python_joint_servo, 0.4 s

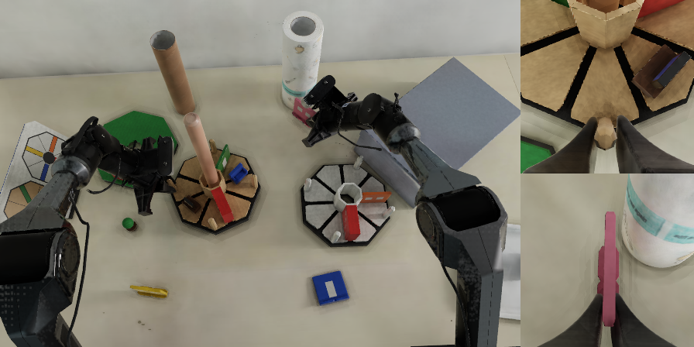R joints 14 135 -101 38 35 -59, 541 -113 50, 42 42 -80, 70 -71 -1, 6. L joints 0 120 -80 -30 59 108, 394 217 59, 0 -41 -91, -100 -1 0, 13. Camera 70 22 865, 39 0 -92, -5 -100 -2
right.servo_j([0.240, 2.354, -1.761, 0.656, 0.613, -1.024])
right.gripper.move(0.006)
left.servo_j([0.007, 2.098, -1.400, -0.518, 1.026, 1.882])
left.gripper.move(0.013)

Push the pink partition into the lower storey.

right.servo_j([0.242, 2.332, -1.770, 0.630, 0.622, -1.000])
right.gripper.move(0.000)
left.gripper.move(0.000)
